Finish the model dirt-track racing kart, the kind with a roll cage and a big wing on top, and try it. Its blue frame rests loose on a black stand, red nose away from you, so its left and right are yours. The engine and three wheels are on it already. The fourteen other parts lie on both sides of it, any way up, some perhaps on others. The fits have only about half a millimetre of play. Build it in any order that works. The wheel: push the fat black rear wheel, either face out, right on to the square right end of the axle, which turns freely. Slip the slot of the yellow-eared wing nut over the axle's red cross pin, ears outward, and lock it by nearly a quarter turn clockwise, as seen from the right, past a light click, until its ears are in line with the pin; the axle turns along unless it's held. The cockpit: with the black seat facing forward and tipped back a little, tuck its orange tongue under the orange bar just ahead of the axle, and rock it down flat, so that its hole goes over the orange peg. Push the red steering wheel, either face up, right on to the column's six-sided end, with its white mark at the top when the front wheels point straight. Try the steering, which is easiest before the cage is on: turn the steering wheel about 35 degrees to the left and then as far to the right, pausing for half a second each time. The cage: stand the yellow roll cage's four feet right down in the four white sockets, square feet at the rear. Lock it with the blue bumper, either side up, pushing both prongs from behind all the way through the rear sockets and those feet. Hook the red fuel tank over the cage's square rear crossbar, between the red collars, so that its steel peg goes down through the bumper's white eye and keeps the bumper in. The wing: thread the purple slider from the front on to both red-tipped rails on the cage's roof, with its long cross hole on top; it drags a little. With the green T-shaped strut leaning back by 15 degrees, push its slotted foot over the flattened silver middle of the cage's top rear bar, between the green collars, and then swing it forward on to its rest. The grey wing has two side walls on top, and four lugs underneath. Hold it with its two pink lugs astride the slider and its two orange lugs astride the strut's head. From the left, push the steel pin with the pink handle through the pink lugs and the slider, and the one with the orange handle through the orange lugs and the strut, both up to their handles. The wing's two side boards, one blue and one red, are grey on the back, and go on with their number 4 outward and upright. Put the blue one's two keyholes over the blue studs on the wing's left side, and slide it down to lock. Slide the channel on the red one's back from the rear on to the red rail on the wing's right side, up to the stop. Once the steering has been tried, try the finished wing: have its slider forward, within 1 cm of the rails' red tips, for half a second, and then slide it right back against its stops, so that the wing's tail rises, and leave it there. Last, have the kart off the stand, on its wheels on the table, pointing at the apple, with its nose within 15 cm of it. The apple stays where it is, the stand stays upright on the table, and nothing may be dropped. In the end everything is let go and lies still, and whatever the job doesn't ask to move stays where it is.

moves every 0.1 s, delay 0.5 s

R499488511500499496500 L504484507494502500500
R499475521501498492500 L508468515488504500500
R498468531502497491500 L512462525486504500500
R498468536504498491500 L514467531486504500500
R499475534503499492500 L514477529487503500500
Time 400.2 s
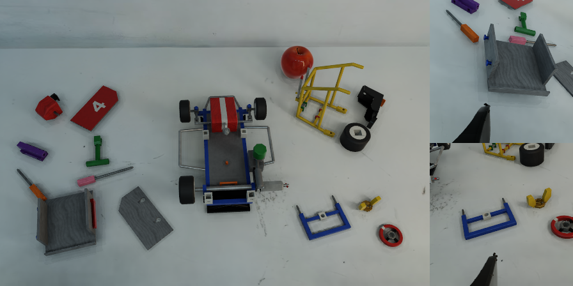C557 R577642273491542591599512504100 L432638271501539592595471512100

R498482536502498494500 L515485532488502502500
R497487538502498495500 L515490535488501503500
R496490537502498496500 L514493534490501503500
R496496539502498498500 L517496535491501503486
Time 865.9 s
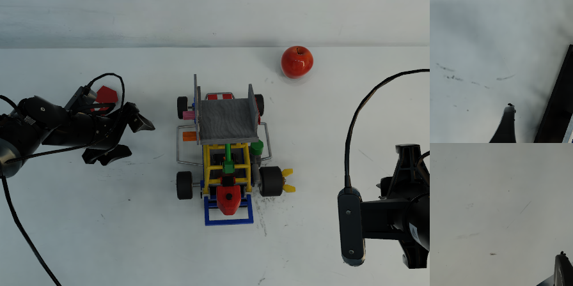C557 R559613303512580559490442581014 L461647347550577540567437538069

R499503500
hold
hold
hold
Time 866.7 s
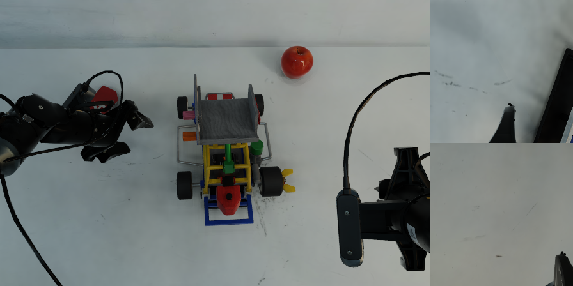C557 R559615302512581557491444582014 L461646347550577541568436537069

R521499487500518518500 L489504517511510509505
R519499488501518518500 L489505516511510510505
R517498489502518518500 L490504516510510510500
R516497489503518518500 L490503517510510509500
R515497490504519518500 L489504517510510510500
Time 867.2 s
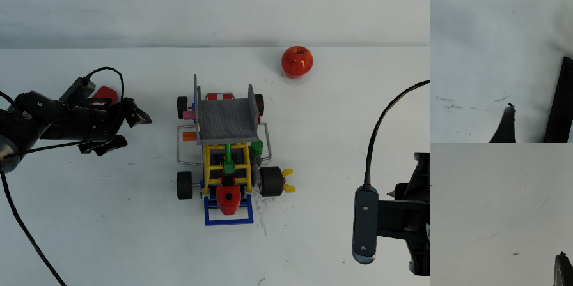C557 R565616300510584553507446584014 L459645351548576544574438527069

R513497490505519518500 L488505517511510510500
R512496491506519518500 L488505517510510510500
R511495492506519518500 L487505517510510511500
R511495494507519517500 L487505518510510510500
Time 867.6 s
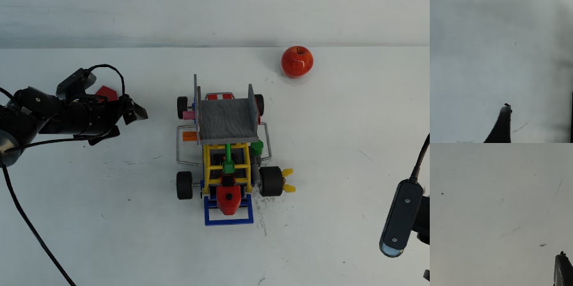C557 R572617296505586551533450580014 L455646357546575548582444510074

R510495494507519517500 L487505518510510511500
R509496495508519517500 L485507518510510511500
R509496495508519516500 L485507517510510511500
R508496496509518516500 L484508517509510511500
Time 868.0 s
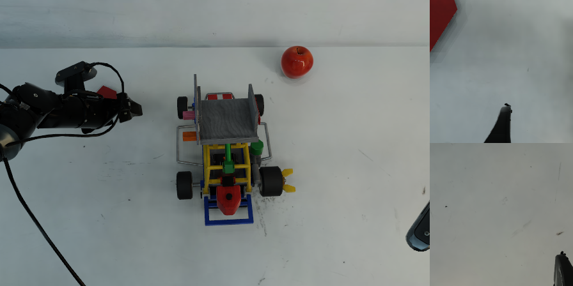C557 R578617293500584554561457567014 L451648363543574552589455492074

R508496496509519516500 L483508518509509510500
R507497496509519516500 L482508519509509510500
R506497497509519516500 L480510518509509511500
R505498497508517515500 L480511517508508510500
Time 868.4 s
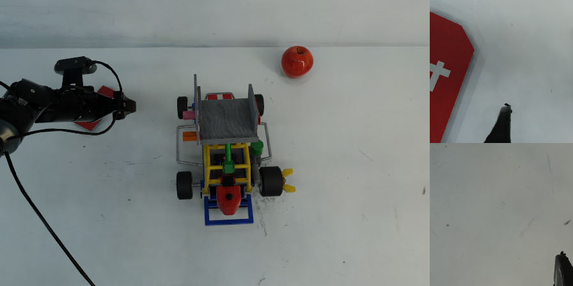C557 R581618291498581559578465551014 L447649368540573555592466478074

R504498498507515514500 L481510515507507509500
R503498499507512511500 L484509513506506507500
R502497499505509508500 L490506509504504504500
R501498499505507506500 L492505506503502502500
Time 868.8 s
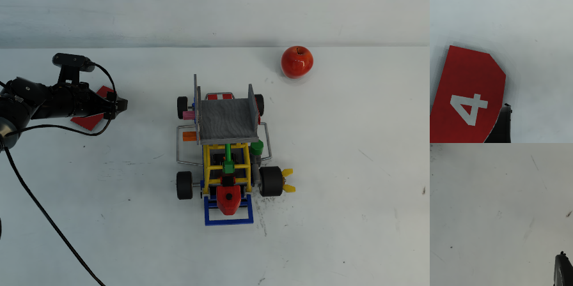C557 R584618290497576565592477531014 L440652374537572559592482464074

R501498499504507506500 L494505505502502501500
R501498499504506506500 L494505505502502501500
R501497500504506506500 L494504504501501501500
R501497500504506505500 L495504503501501501500
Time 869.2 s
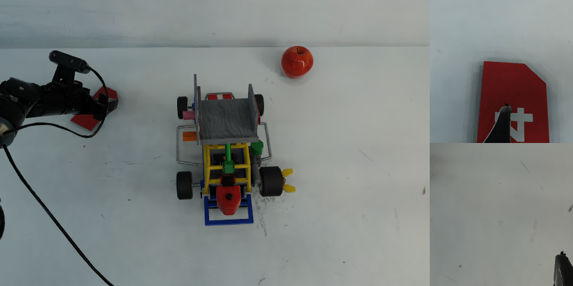C557 R585619289498571570598489514014 L433656379534571561589496455074

R501498499504506505500 L495504503501501501500
R501498499504505504500 L495505503501502501500
R500497499503504503500 L497503502
R500496500503502502500 L499502501
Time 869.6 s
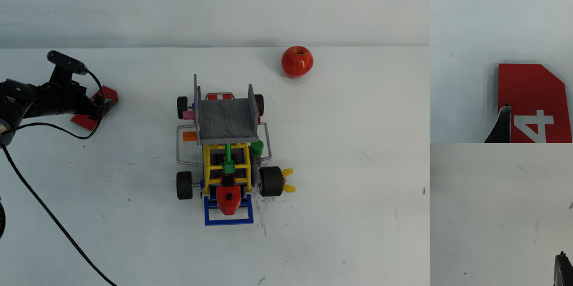C557 R586620288498570571600494508014 L431657381534570562588499453074

R500495500 L502501500
R500496500 L503501499
R500496500 L503501498
R500497500 L503501498
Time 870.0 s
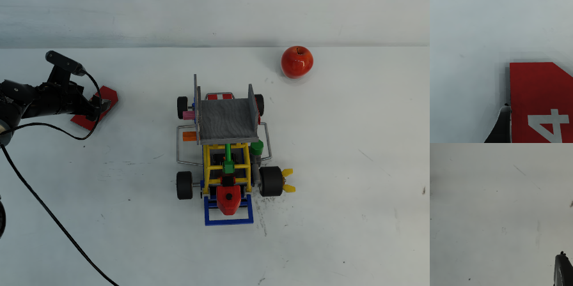C557 R586621288499568573600499503014 L429658382533570563587502452074

R500498500 L503501498
L502502498
L502501499
hold
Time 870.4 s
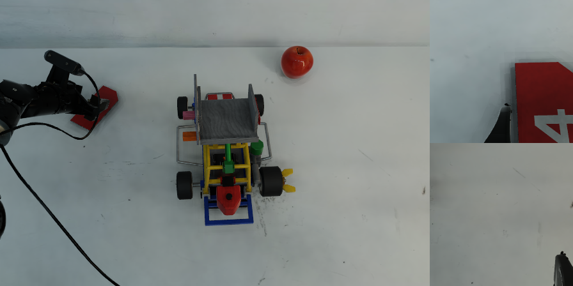C557 R586620288499567574600501501014 L428658382533570564587503452074

hold
hold
L503508507
L505513512499499500500
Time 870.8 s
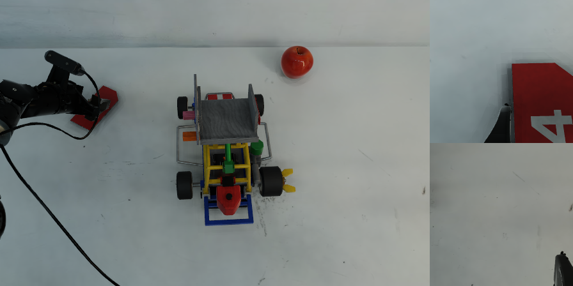C557 R586619288499566575600500501014 L429658382534570563587502451074

L506513513
L507511511
L508509510
L508507509
L507506507
L507504506500500501500
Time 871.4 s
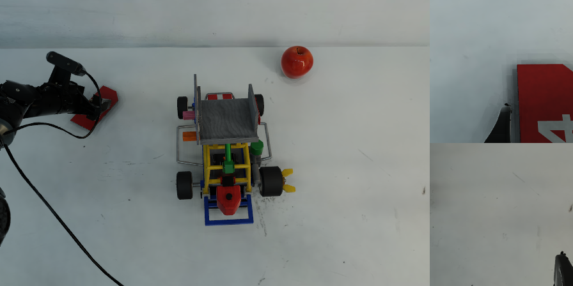C557 R586619288499566575600500501014 L428661384534570563588501452074

L507503506
L507503506
L507503507
L505502505
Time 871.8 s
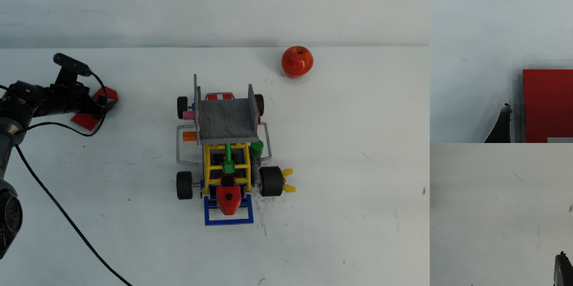C557 R586619288499566575600500501014 L430665387533570563588500453074

L504500502
L504499501
L504498501
L504498501
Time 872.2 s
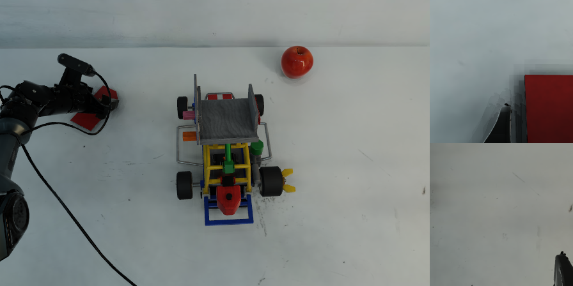C557 R586619288499566575600500501014 L431667389533570563588500453074

L504498501
L503498501
L501498501
L500498501
L499498501
L499497501
